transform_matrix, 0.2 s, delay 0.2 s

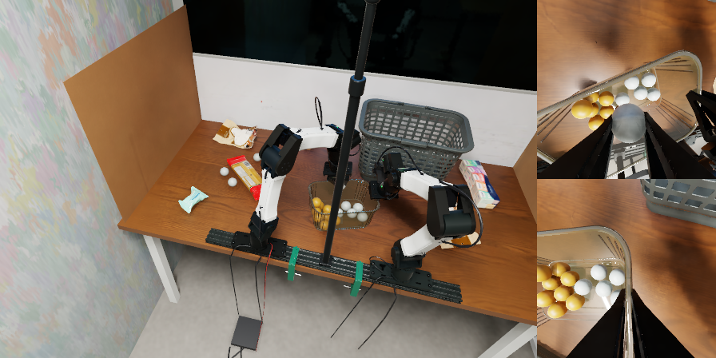R 279 -136 122, 46 25 -85, 31 -94 -11, 7. L 276 -4 153, 10 -23 -97, -2 -97 23, 34. Camera -691 41 1022, 71 18 -68, 25 -97 0
right matrix: 0.829 0.312 0.464 0.279 0.214 -0.944 0.253 -0.136 0.517 -0.111 -0.849 0.122; gripper: 0.007
left matrix: 0.995 -0.021 0.102 0.276 0.003 -0.973 -0.232 -0.004 0.104 0.232 -0.967 0.153; gripper: 0.034

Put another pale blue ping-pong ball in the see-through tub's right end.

right matrix: 0.841 0.270 0.469 0.280 0.170 -0.954 0.245 -0.137 0.514 -0.126 -0.848 0.122; gripper: 0.000
left matrix: 0.989 0.146 -0.024 0.228 0.127 -0.920 -0.370 -0.049 -0.076 0.363 -0.929 0.144; gripper: 0.027
